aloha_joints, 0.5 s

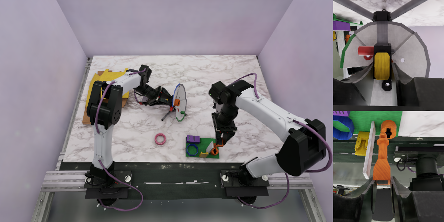R joints 28 85 68 -83 -10 28, 133 -182 150, -26 6 -96, -3 -100 -5, 24. L joints -19 126 92 -51 52 -94, 356 21 102, -20 -76 -61, 96 -27 2, 26. Camera -107 49 848, 48 -1 -88, -1 -100 0
[-0.333, 2.204, 1.607, -0.888, 0.903, -1.644, 0.30, 0.485, 1.483, 1.178, -1.452, -0.172, 0.492, 0.28]

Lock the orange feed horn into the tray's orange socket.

[-0.338, 2.206, 1.610, -0.895, 0.904, -1.640, 0.00, 0.491, 1.497, 1.147, -1.468, -0.166, 0.526, 0.00]
